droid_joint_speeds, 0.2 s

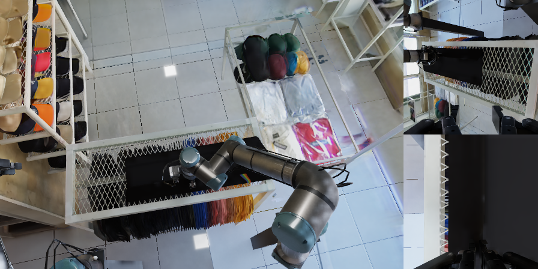R joints 131 -76 114 -129 -90 132, 306 -44 679, 1 1 -100, 100 -4 1, 9. L joints 107 -104 94 -75 -130 17, 360 550 1045, 13 -64 -76, 1 76 -64, 49. Camera -63 -19 2039, 39 -8 -92, -20 -98 0

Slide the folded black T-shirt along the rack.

[-0.02, 0.00, -0.13, 0.16, -0.03, -0.01, 1.00, 0.00, 0.00, 0.00, 0.00, 0.00, 0.00, 0.43]
